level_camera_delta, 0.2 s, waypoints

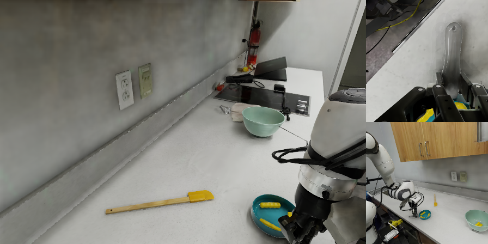R 262 461 314, 0 100 0, -96 0 -29, 27. Camera 482, 1 47 88, 100 -1 0

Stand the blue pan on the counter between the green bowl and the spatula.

R499490505500500500473
